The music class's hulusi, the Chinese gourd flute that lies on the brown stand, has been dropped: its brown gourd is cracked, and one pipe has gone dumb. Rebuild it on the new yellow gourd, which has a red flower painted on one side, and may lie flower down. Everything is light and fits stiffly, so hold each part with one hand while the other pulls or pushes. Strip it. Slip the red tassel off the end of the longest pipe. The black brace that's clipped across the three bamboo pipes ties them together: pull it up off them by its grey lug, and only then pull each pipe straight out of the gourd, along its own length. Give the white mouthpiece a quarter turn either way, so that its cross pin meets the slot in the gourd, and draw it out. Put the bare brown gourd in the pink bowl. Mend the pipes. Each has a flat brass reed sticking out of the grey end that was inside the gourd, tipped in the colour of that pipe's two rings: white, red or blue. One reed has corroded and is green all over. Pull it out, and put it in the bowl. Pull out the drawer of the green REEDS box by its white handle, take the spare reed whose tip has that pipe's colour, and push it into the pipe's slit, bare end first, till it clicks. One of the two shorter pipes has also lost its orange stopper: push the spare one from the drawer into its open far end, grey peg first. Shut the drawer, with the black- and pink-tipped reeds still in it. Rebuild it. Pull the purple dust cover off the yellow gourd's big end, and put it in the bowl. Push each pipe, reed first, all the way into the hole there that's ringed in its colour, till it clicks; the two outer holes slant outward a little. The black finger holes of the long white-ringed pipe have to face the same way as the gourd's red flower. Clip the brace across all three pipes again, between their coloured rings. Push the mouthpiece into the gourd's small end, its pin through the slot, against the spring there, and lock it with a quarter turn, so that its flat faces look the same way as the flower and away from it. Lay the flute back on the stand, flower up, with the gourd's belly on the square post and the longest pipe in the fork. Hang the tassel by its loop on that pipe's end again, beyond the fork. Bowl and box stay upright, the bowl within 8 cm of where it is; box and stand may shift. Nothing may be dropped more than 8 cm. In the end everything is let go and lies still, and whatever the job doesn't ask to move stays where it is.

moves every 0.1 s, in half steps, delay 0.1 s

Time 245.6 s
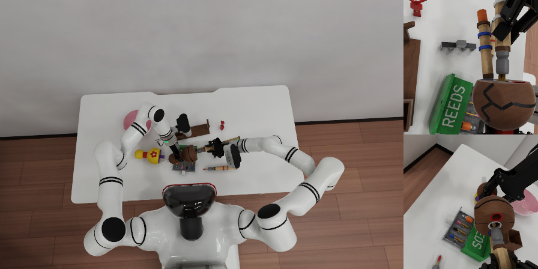C573 R504784325430570513470455584021e598704281 L472790315523593471521466408030e422709297

R513496509
R513496507
R515496507
R515496507
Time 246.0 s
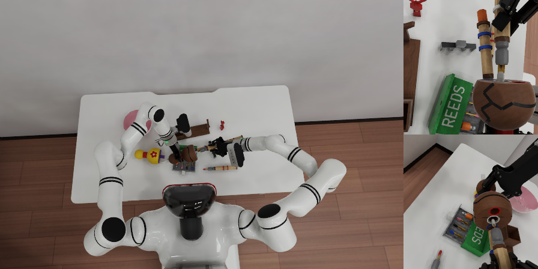C573 R507783326430570513470455584021e599704280 L472790315523593471521466408030e422709297

R515496507
R515496507
R511496507
R505496507
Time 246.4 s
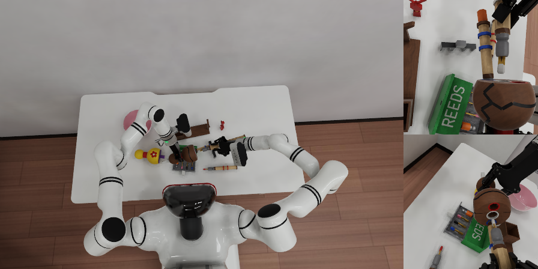C573 R510783326430570513470455584021e600704279 L472790315523593471521466408030e422709297

R502498502
hold
hold
R500496502
R500496502
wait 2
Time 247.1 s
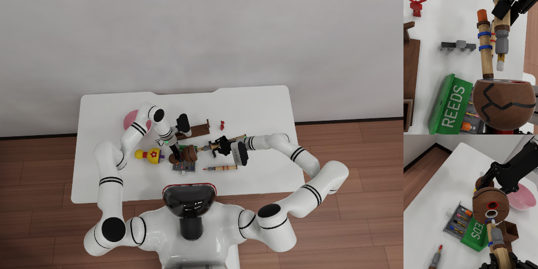C573 R511783327430570513470455584021e600704279 L472790315523593471521466408030e422709297

hold
R512502483494508499490
R523504464488518499490
R535514453484524499490
R536518457484528500490
R539528472482530502490
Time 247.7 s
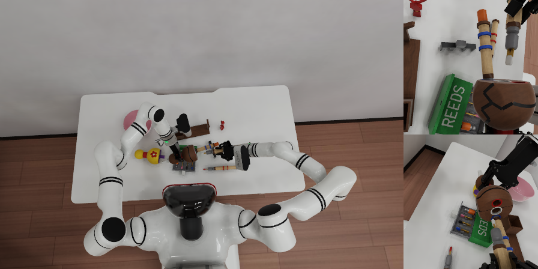C573 R516784320432571517484463591021e604701273 L472790315523593471521466408030e422709297

R540536484482530504490
R538542498482530504490
R536546501482530504490
R535550509481532506490
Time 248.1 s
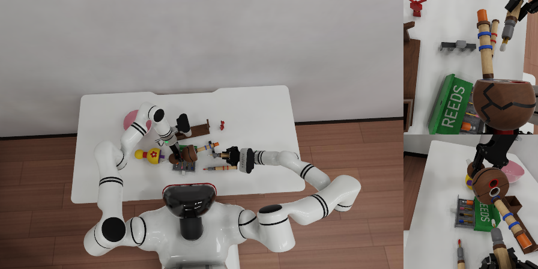C573 R523791318434572522505475597021e607703265 L472790315523593471521466408030e422709297

R537556512481532506490
R532558521483528506490
R527560529485526509490
R518544524489520507490
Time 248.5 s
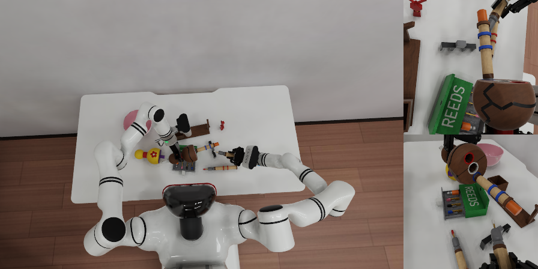C573 R530802322436572527527488596021e605710262 L472790315523593471521466408030e422709297

R514546523489516505490
R511550531489516505490
R511548533491516505490
R506534525495510506490
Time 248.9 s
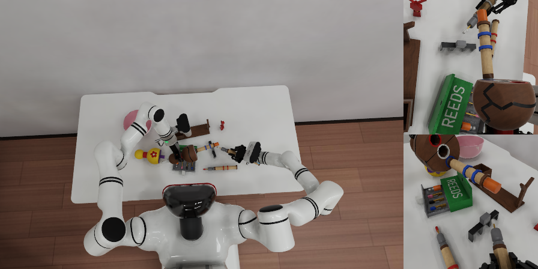C573 R534812328437571530539496592021e600719264 L472790315523593471521466408030e422709297

R503530514496506504490
R501528510496504502490
R501524508498504502490
R499520508
